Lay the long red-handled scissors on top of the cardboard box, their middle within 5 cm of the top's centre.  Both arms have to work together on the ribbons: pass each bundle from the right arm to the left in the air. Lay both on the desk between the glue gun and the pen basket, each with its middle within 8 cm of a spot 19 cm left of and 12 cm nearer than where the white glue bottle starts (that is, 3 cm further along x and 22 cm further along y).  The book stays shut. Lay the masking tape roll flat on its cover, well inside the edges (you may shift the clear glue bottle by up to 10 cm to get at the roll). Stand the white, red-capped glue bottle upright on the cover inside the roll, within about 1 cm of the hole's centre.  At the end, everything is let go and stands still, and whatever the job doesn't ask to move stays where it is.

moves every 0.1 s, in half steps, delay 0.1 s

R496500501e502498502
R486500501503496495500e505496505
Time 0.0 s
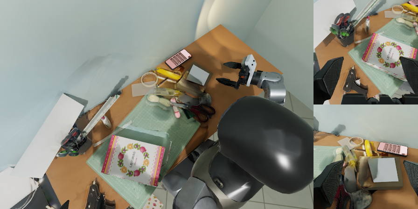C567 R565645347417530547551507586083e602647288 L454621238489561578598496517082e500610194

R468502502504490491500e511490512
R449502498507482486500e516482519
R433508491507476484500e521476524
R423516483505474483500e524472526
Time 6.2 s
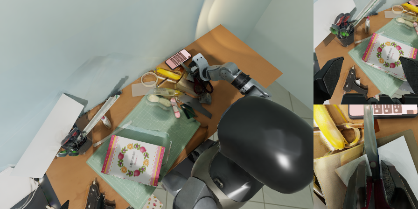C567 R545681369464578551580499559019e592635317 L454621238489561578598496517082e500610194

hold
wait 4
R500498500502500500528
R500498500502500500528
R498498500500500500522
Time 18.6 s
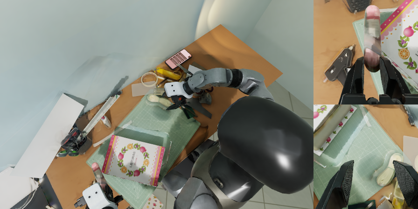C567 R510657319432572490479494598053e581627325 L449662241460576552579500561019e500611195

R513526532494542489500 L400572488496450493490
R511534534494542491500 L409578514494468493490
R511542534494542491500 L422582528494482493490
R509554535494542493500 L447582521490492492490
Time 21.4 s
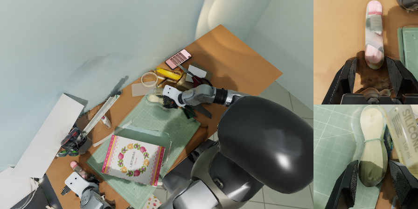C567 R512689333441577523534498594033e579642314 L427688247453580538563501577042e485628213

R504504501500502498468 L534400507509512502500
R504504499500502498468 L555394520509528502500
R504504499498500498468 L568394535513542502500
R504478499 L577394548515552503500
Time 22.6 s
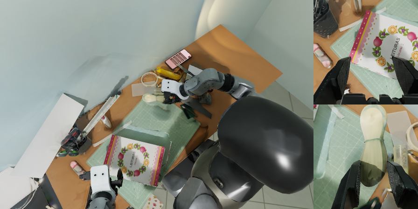C567 R508663323436577501498497600033e576630323 L462651258496577564600502503059e495605198

R482456420504432501490 L557464552505564513500
R481470426511434504490 L557464552505564513500
R477476427514434507490 L555464552505564513500
R478488431516434509490 L555464550504562511500
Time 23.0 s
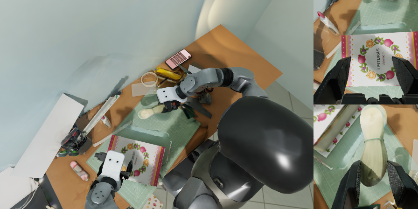C567 R505657310440577478458494591033e572622327 L473645268517576562593508464059e491602202

R476492433516436511490 L555466548506560511500
R480494443515444511490 L545470540506550509500
R482494453512454510490 L533474534506542509500
R487496478509474506490 L516482519505522505500
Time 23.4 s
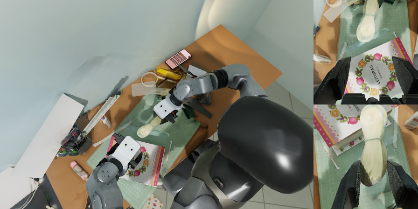C567 R503656299447576463430485570033e567619327 L482641276534577555576513436059e486600207

R490494492505490505490 L504488509505508503500
R493494504 L496492501
R493492504 L496492501
R493492504 L494492501
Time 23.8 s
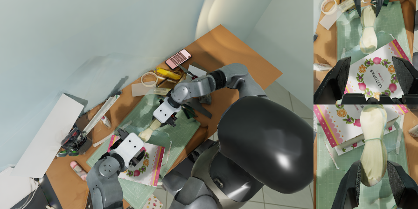C567 R502656298448577462427484567033e566618327 L483641277535577553573513433059e485599209

R493492504 L495492503
R495492503 L496494503
R495494503 L498496502
R496496503
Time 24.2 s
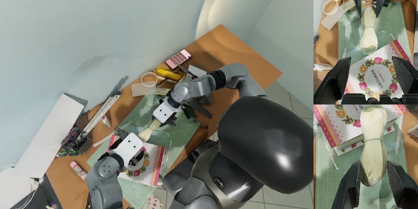C567 R502656298447576462427483567033e566618327 L483640277535576554573515433059e485599209

hold
hold
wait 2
L505518513500502502500
L511536526
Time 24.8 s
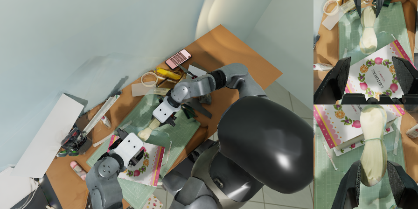C567 R501655298447576462428482567033e566618327 L483640278534576555573516433059e485599211

L520554537498504502500
L522560540
L524556540
L521550534
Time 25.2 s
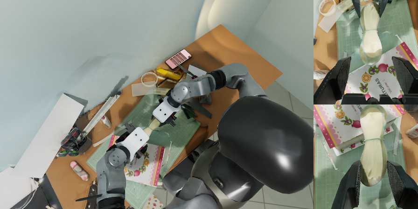C567 R501655298447576462428482567033e566618327 L487650285534578553570517431059e482597217

L510528520
L504512509
L500502502502498498460
L502502498500500498460
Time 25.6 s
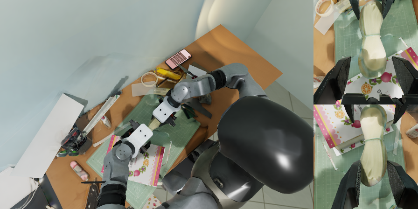C567 R501655298447576462428482567033e566618327 L488653287533577554571518431047e480596222

L502502498500500498460
L502502498500500498468
L502502498500500498468
L502502498500500498468
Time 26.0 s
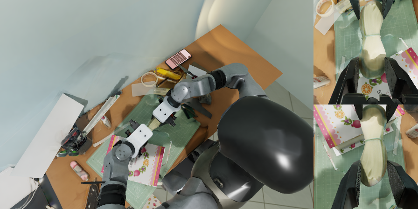C567 R501655298447576463428482567033e566618327 L488653287534577554571517431033e480596222

R500500500500500500526
R500500498500500500526
R500500500500500500521
R500500500500500500505
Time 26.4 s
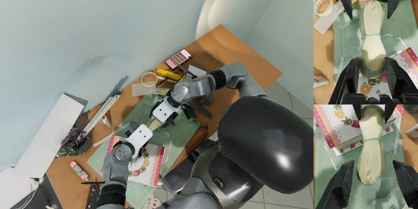C567 R501655298447576463428482567057e566618327 L488654287534577554571517431033e480596222

hold
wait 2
R507490503 L482500481500496500490
R512480508 L465500460500492500490
R521466514 L450502433499468496490
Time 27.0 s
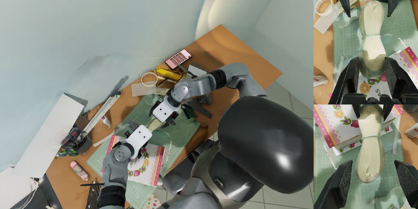C567 R502654300446576464428480567057e567617328 L486653285534576556573516434033e482597218

R528460517 L451506418496450493490
R529466535504500501500 L457510411493436487490
R528474547511502502500 L467512415493436487490
R518494560517502505500 L465510415493434487490
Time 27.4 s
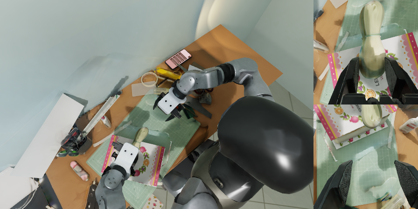C567 R507648306446577466429479567057e572613329 L476654269516575564593511465033e490601203

R510508567522502506500 L463508418495432487490
R504520573524504507500 L457510417495432487490
R505528576524506505500 L453512418495430487490
R505528576524506505500 L441516418496430489490
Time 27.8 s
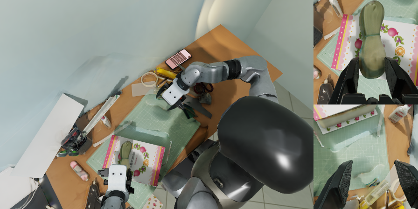C567 R508649318441578478432467565057e578612329 L469655254494575566600503506033e501603194

R505528576526506505500 L430522416496428491490
R508528578526508505500 L412530416496428493490
R506528578526508505500 L403538415496428493490
R506532578525508503500 L396544417497430495490
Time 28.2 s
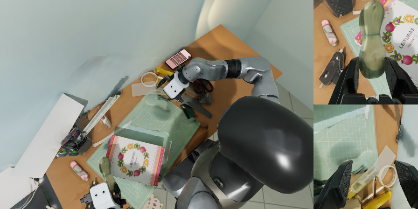C567 R508653331438578492435455562057e580613328 L455658241470576558588499547033e504606193

R504534579527508503500 L394548417497430496490
R501540575529510500461 L393556434495438495490
R498544572528510498461 L392564448495444495490
R495552566530512496474 L399572484493464495490
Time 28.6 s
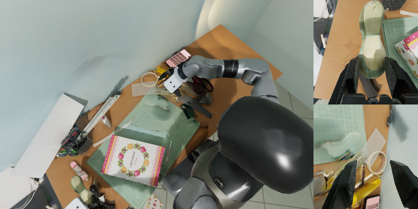C567 R508659344436577507439444557026e579615328 L436666233452575545566497575033e496613198

R497556566529512494493 L407580506491478494490
R494560560531514492500 L435582509486490493490
R493564558531516490500 L460584496482496491490
R494562550528516488500 L485584478480498492490
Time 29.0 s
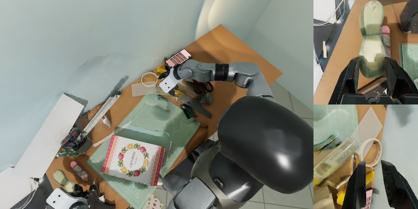C567 R505668353439576524441437550019e573620327 L421676240448575542558494581033e485622210

R497560547528516486500 L490568482483500495490
R500550539524514487500 L494558483487502498490
R500540533520512490500 L493552487490502502490
R505522525513508493500 L495534487490502502490
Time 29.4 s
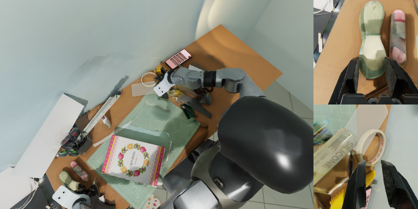C567 R503676358446575538441434546019e567624326 L420687240450577539557495582033e483629216

R505510515507504496500 L497514486490502502490
R506504507 L500504488492504502490
R503504504 L500502490494504501490
R504504501 L500502490494502501490
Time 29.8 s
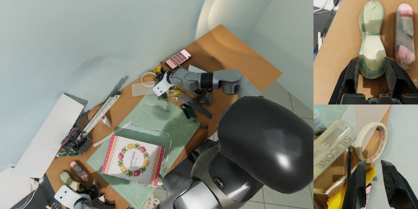C567 R503677360447574541441433546019e565625325 L419689239449577539557497582033e483631219

R504504501 L500502492494502499490
L501500496
L501500496
L501500496
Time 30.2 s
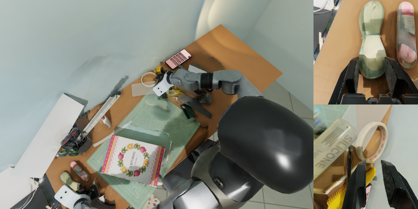C567 R503677360447574542441433545019e565625325 L419689239450578538558498581033e483631219

hold
hold
R500524508497500496500 L500500498498500500522
R499548515497500495500 L500500498500500500522
R500554520497500495500 L500500500500500500519
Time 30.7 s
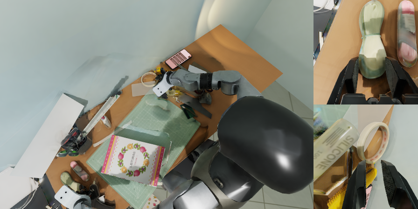C567 R503681360448575541440434545019e563626324 L420689238451579537558499581050e483631219

R500548520 L496496503
R496536519 L496496503
R491530518 L496496503
R497516517 L498496502
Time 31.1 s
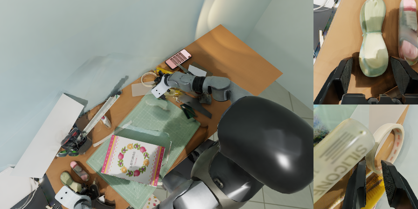C567 R501689362449577539439436546019e556629320 L420689238450578537558499581053e483631219

R503502514
R506498509500500498480
R500498502500500498480
R500500500500500498487
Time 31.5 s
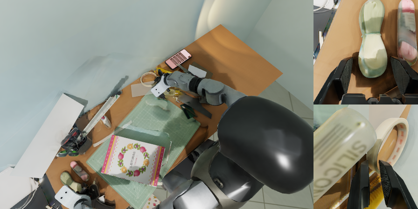C567 R501689364449576540439435546013e552630317 L420689238450578537559499581053e483631218

R498498498500498500487
R500500500500500500487
hold
hold
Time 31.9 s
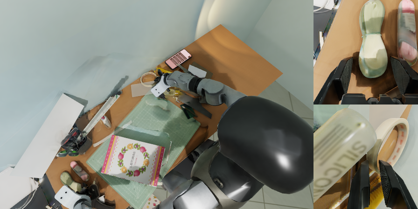C567 R501689364450577540439436546013e553629318 L420689238450578537559499581053e483630218

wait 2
R502472498 L502490500
R507448494 L505480497
R508418468500492500490 L510464498
R498408431496482501490 L511456502
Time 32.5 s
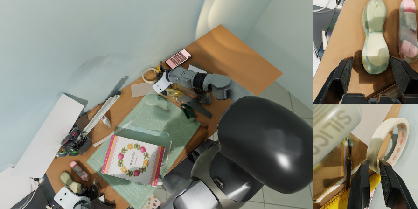C567 R504682365451577541438436545013e561625323 L421686236450579536558500581053e484628215

R495402405496472503490 L518444511507502503486
R494408391497464505490 L524438516511504506486
R490418378499458504490 L533438532516506511492
R487422376499456504490 L534436546522508516500
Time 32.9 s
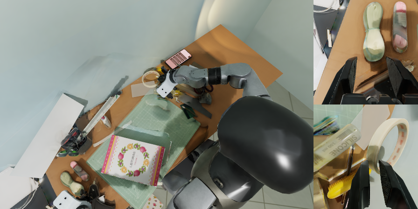C567 R505667350445578531430437534013e571617328 L426679234450578536559501580040e487622207

R478434370500452502490 L536438556524510520500
R476446370502450502490 L534438558525512523500
R470464369506448501490 L536442558527512525500
R464474371509448502490 L539446551525512523500
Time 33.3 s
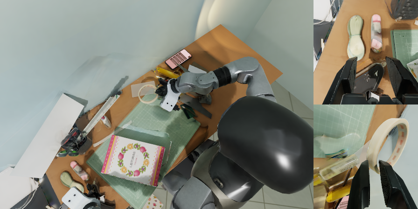C567 R502659328439578513422438512013e570613329 L434672242445568548565498576040e493619200

R458482374509448502490 L540446547523512524500
R457484378508450500490 L542448545521512524500
R457486378508450500490 L543450542521512524500
R457488380510450500490 L543452540519512525500
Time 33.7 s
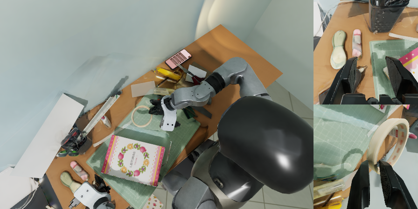C567 R494657304439579496422440484013e560612326 L442664250442555560570496571040e500620196

R458494384509454502490 L540456535517510521500
R458496382509456502490e424512458 L537462529514508520500
R466520393505470503490e433530452 L529470523511508516500
R471538408503482504490 L526476519511506514500
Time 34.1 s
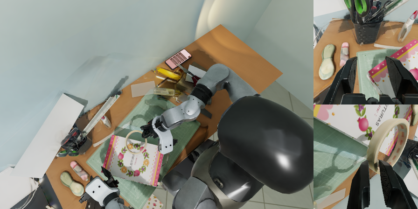C567 R488659282444581483429443460013e547613320 L448658255440543568574498567040e504621194

R480544441501496506490 L516486509506504507500
R485542466499502506490 L509492502
R489536486499504506490 L502498498
R490534492497502507490
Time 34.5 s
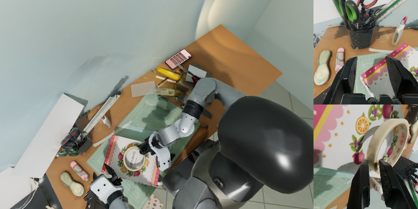C567 R487668274445582482430443457013e541619314 L450657257441540570576498565040e505622194

R491518496497502507490
R491502496
R494494493
R496494493
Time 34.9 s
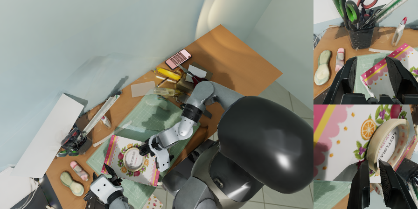C567 R486671274443581483430442457013e541621313 L450657257440539570576498565040e505622193

R497494495
R497494495
R497494495
R497494495
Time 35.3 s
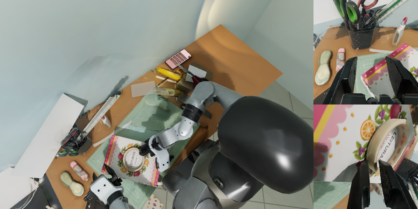C567 R486671274443580483431442458013e541622312 L450657256440539570576499565040e506622193

R497494496
R497496496
hold
hold
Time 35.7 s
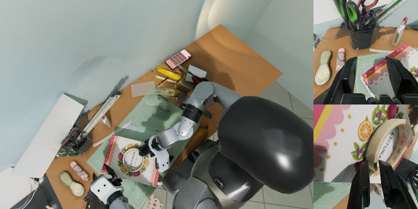C567 R486670274442580482431441458013e541622312 L450657256440539570576499566040e506622193

hold
R498498498500500500514
R498498498
R496496499500500500508
R496496501
hold
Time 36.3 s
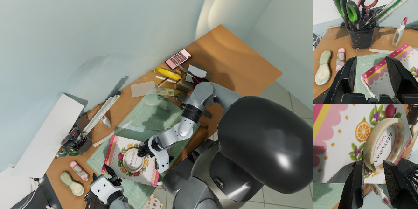C567 R485670273442579482431440459023e541622312 L450657256440539570576499566040e506622193

hold
R513476505
R525452511
R536426538 L501500514500494502495
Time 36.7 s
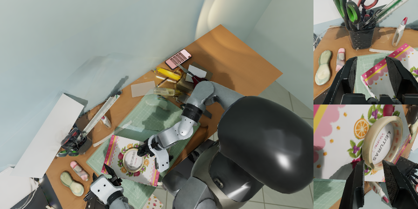C567 R486666275441579483432440458023e543619315 L450657256440539570576499566040e505623194

R541414559495500497500 L502498528502488502495
R546430578476508495500 L506504548502480502500
R551448571454512495500 L510508559502476502500
R552472565438520494500 L512512571500472500500
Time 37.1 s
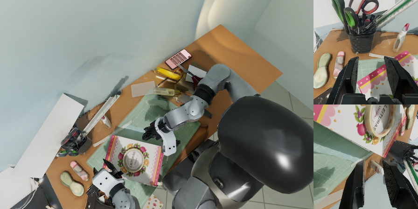C567 R493655290442579480427438470023e556614324 L449655264432535564568498573036e503628198

R548478556432520497500 L515516574498468500500
R544482554428522498500 L516522578496468501500
R541482561428524498500 L517526576494468501500
R539478563426526499500 L517528576495468503500
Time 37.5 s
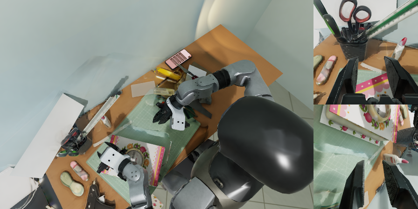C567 R503655302440569460423437508023e574617328 L451656278419532550552496586036e498642212

R538478568426528499500 L515530576493468504500
R541478571426528499500 L513528577493468507500
R539476574426530499500 L511524575494470509500
R540476578429532500500 L508522572494470509500
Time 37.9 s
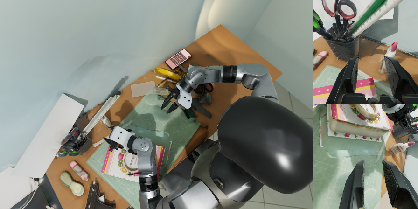C567 R511654313434551445425451545023e583620326 L453660292410531532533497594036e499651233

R541476582428532498500 L508518570496472511500
R535478573439528500500 L506514558496478511500
R529480563447526500500 L506510548496484511500
R518484539468516502500 L502500530498492509500
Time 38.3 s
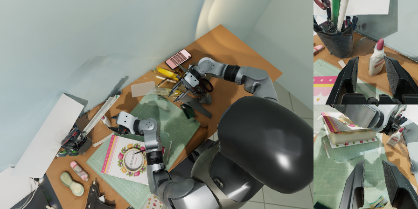C567 R517653323426532441433475570023e585624325 L453664301405528516517500599036e503653248

R509488523482510504500 L504492522499498506500
R502492508492504502500 L505486515501504506500
R501496504 L506482517503506505500
R501496504 L506482519503506505500
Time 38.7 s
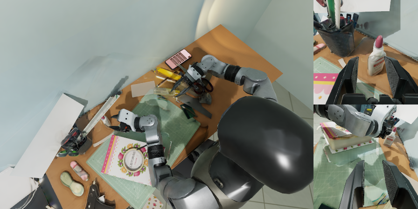C567 R518652326424528442436479574023e585625325 L453666302405528513514502599036e504652251

R501496504 L508482519503506505500
R501498504 L507486515503504504500
L504492509
L501494506
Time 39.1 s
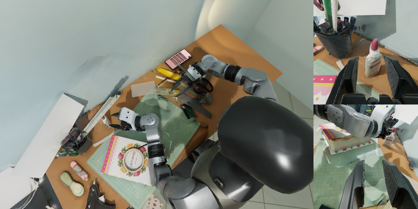C567 R518651326423526442437480575023e585625325 L454664304405526515516501599036e504652252

L501498504
hold
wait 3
L485508507
L470516514
